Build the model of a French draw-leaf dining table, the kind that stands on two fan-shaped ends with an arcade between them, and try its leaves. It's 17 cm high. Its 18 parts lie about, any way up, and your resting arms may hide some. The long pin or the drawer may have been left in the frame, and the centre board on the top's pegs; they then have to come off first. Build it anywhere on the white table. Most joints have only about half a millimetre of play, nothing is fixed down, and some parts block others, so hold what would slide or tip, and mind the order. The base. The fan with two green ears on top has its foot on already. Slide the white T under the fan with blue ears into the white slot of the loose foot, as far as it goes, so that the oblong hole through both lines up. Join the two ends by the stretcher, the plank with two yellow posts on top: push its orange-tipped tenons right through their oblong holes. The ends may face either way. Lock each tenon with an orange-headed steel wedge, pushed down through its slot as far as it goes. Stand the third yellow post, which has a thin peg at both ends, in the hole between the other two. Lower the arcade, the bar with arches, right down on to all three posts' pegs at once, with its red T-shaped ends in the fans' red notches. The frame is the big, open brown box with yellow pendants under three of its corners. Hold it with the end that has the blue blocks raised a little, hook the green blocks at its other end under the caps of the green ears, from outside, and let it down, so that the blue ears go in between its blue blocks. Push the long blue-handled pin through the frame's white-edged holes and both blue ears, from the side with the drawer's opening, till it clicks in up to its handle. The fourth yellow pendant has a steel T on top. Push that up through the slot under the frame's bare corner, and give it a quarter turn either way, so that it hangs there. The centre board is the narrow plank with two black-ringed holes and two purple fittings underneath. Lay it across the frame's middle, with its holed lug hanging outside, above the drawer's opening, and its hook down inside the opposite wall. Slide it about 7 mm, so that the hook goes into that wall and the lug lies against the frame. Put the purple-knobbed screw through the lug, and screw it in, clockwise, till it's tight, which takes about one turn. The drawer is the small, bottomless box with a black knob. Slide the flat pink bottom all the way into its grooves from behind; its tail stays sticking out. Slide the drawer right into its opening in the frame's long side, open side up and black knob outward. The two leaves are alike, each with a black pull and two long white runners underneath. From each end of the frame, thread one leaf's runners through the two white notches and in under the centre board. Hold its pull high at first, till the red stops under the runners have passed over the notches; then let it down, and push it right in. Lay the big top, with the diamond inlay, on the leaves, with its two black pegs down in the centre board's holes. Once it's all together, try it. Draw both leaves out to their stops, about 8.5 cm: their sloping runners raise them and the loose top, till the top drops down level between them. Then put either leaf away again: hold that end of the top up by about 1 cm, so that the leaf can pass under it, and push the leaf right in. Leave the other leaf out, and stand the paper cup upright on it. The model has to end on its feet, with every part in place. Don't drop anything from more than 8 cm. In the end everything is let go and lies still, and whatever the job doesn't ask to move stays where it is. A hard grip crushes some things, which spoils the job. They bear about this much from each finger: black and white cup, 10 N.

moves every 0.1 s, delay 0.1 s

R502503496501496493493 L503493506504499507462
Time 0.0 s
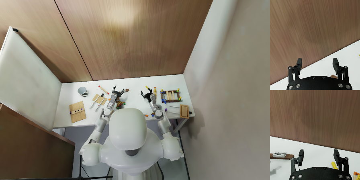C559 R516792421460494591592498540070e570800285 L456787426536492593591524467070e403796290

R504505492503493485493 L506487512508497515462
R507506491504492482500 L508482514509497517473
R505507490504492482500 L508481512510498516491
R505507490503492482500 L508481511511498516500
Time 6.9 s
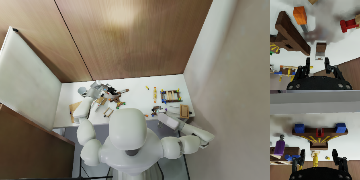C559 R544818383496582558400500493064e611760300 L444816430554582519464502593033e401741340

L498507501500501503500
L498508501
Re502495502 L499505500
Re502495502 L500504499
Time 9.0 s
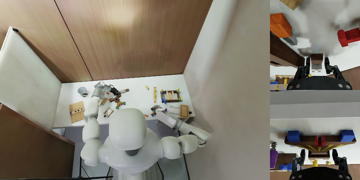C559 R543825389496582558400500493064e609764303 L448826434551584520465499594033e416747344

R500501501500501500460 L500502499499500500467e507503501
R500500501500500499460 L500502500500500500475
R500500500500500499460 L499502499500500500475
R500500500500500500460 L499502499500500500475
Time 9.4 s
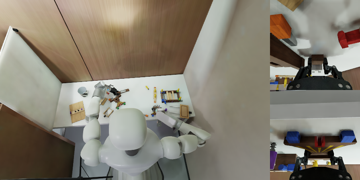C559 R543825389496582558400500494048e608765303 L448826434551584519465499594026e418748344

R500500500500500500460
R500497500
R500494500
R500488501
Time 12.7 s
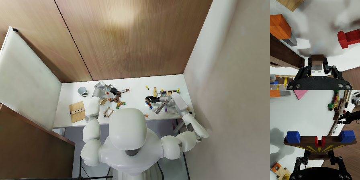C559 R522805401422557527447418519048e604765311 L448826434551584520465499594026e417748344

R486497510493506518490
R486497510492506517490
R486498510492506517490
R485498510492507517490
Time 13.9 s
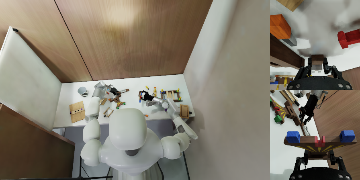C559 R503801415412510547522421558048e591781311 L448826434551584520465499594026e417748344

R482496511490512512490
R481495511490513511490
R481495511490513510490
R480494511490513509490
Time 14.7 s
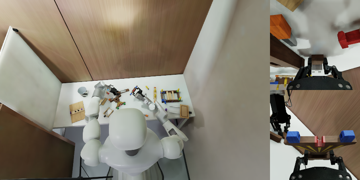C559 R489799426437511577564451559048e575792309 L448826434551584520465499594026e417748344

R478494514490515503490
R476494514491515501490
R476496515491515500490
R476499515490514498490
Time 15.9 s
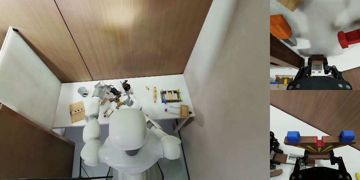C559 R469802440487545588585460533048e531787325 L448826434551584520465499594026e417748344

R499502501e507495509
R501504502
R500507501
R500507501
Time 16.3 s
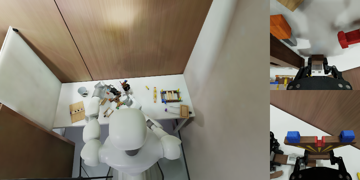C559 R468804441488545589586459532048e532786327 L448826434551584520465499594026e417748344

R500505500e506497506
R500503499e506497506
R502499502
hold
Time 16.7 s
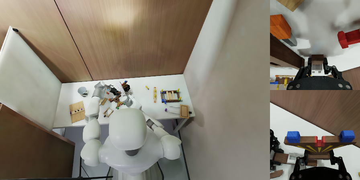C559 R468806441488545588586459532048e533785328 L448826434551584520465499594026e417748344

hold
hold
hold
R505504501497501508490
R510510502495501515490
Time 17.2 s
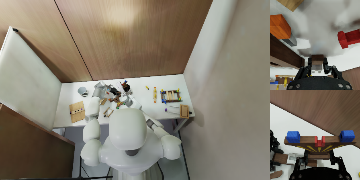C559 R468806441488545589586459532048e533785328 L448826434551584520465499594026e417748344

R514514503494501518490
R514515502493501519490
R513513503494501517490e518503499
R511512502495501514490e518501501
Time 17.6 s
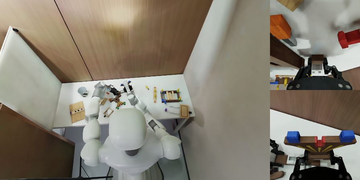C559 R472810442477548585593485534048e537788326 L448826434551584520465499594026e417748344

R508508502497501507490
R503507501499500503490
R500509499
R501511498
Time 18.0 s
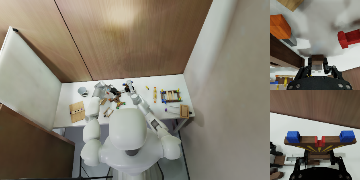C559 R475813443472549583594499533048e542788326 L448826434551584520465499594026e417748344

R500510498e507498503
R500510499e508497504
R502508501
R501504500
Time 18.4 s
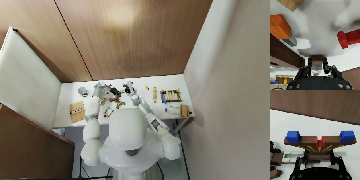C559 R475817443471549582594499533048e544788327 L448826434551584520465499594026e417748344

hold
hold
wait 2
R498502499499500501490
R497504499
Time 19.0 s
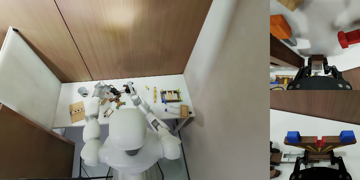C559 R475818443471549582594499533048e544788327 L448826434551584520465499594026e417748344

R496503499
R495501498
R494500498e503497504
R494501498e504496505
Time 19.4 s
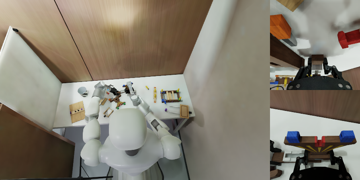C559 R473819442471550582594500533048e543788327 L448826434551584520465499594026e417748344

R496499500
R496499499
R495499499
R493499498
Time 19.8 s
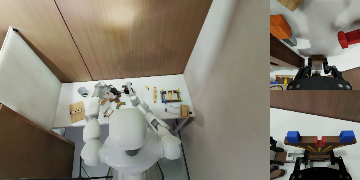C559 R472819442471550582594500533048e544787328 L448826434551584520465499594026e417748344

R495499499
R496499499e502498503
R498500499e503498503
hold
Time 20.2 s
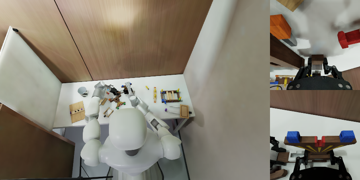C559 R471819441471550582594500533048e543787328 L448826434551584520465499594026e417748344

hold
hold
R492500498
R486500496
R483499495
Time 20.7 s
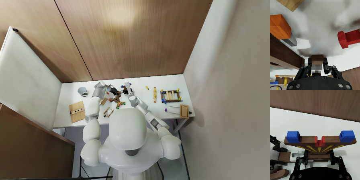C559 R469819441471550582594500533048e543786329 L448826434551584520465499594026e417748344

R486500496
R491500497e500496505
R493499498e502495506
R493500499
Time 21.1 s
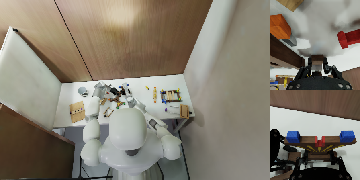C559 R464819439471550582594500533048e540785329 L448826434551584520465499594026e417748344

R492500498
R494499499
R497499499
R498500500
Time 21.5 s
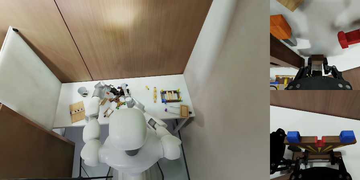C559 R461819438471550582594500534048e539785330 L448826434551584520465499594026e417748344

R497500500e504495506
R496500499e504494507
R497499500
R497500499
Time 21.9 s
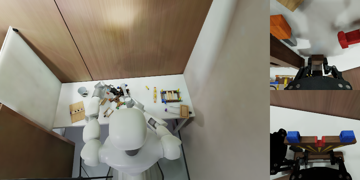C559 R460819438471550582594500533048e540783332 L448826434551584520465499594026e417748344

R498500499
R498500499
R498500499
R498500499
R498500499
R498500499
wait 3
R498500500500499501517 L500501499499500501514
R499500500500499501517 L500501499499500501508
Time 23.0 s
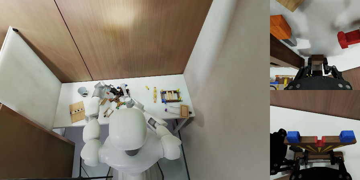C559 R460819438472550582594499533048e540783332 L448826434551584520465499594026e417748344

R500500500500500500514 L501501500500500500505
R505500502 L501497501
R504500502 L501497501
R504500502 L500496502
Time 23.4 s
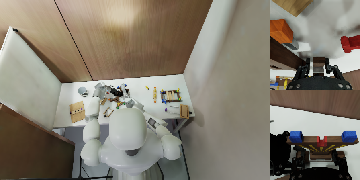C559 R458819437470549582594501534063e539783332 L448827433550584519465500594033e417748344

R503501502 L500497501
R504500500 L500497501
R503498497 L499496500
R503496492 L495492500
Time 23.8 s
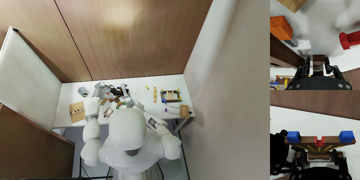C559 R459818437471549582594500534063e540783331 L448826434551584519465500594033e416747344

R503495490 L493489499
R503495490 L492488499
R502496492e509499502 L494490499
R502497493e509498503 L496492499
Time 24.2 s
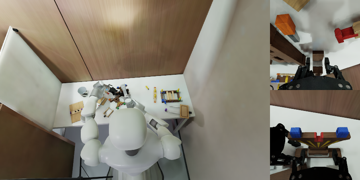C559 R461816433471549582594500533063e543785330 L446823433551584519465500594033e411744343

R502495494 L496493499
R501495494 L495493500
R501498493 L495493500
R501499495 L497495499
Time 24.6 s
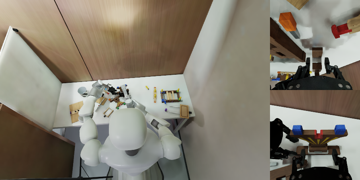C559 R462814431471549582594500534063e546785330 L444820433551584519465500594033e408742342

R501500498 L498498500
Re502497503
hold
hold
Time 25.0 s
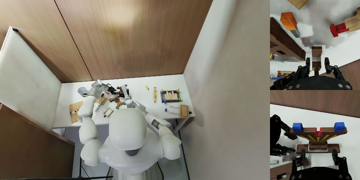C559 R462815430471550582594500534063e547785330 L443819433551584519465500594033e407741342

hold
hold
R514499495500502500466 L499495497500496500531
R528499491500505500466 L498489495500492500531
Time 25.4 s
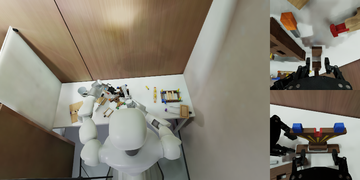C559 R463814430471549582594500533058e548785330 L444819432550584520464500593038e406741342

R536503489499506500478 L497484494501491500521
R523503491499503500495 L499488496501494500506
R524502492499503500500 L501491496500493499500
R530501490499504500500 L501493496500489500500
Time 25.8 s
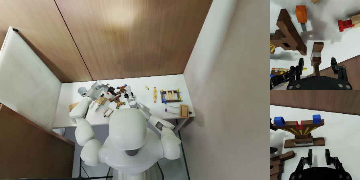C559 R473814428476549584596500528030e554788327 L443815431548584525455499589063e397737338

R536502489499505500500 L501492494500488500500
R524502492500503500500 L502493495500493499500
R524502492500504500500 L501494496500493500500
R530501490500505500500 L500495496500489500500
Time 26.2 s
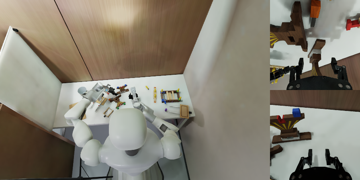C559 R486813424481549585598500522030e563790322 L444813429543584532441499581063e390736334

R535502488499505500500 L502495493500488499500
R524503491499503500500 L501499494499492500500
R524502492499503500500 L501500494499493500500
R530501490499504500500 L500499495500489500500
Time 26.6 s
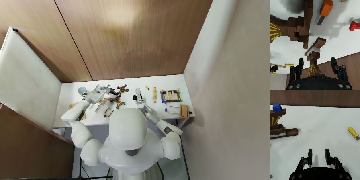C559 R498813421486550586599500516030e570790317 L444811427538584538430500571063e387737331

R536502489500506500500e518503480 L501500492500488500500
R523502492500504500500e510503484 L502501493499493500500
R524503491499503500500 L501501494499493500500
R531500490500504500500 L500501495500489500500
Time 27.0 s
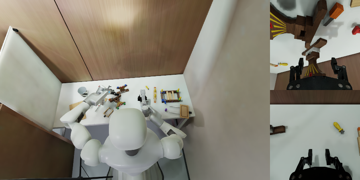C559 R508814418491550586599500510030e576791312 L445810426533584542422500562063e385739329

R537502488500506500500 L502502492500488499500
R523502491499504500500 L501502493499492500500
R523502492499503500500 L500502493499492500500e498499499
R530501490499504501500 L500501494500489500500e499499499
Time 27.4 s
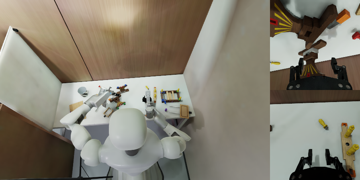C559 R521813415497550587600500504030e583790305 L445811423526584547412500548063e384743328

R536502488499505500500 L500500494500489501500
R523502492500503500500 L501500495500493500500
R523503492500503500500 L502501494500491500500
R530502491499504500500 L502502493499486500500
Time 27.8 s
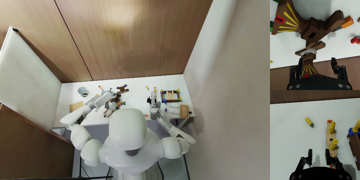C559 R533813412502550587600500498030e590787300 L445810422518584550406500534063e384744327

R529502492499504500500 L504502492499488500500
R516506503e502500494 L505501491500487500500
R507512512e494505503 L503501490500483500500
R503509509 L506502488499482499500
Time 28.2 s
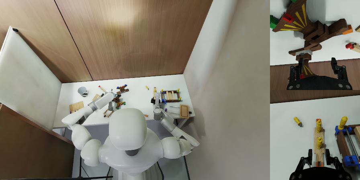C559 R542815412505550586600500494030e594785297 L445810419506585553401500512063e385746328

R501502503 L506502488499481499500
L506503488499481500500
L506504488499482500500e514495511
L506506488499482500500e515491512
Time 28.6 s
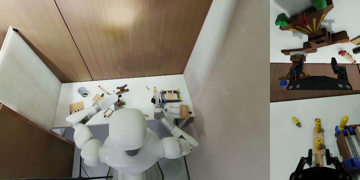C559 R543816413505550586600500494030e593786297 L447811414492585551401501483063e390749331

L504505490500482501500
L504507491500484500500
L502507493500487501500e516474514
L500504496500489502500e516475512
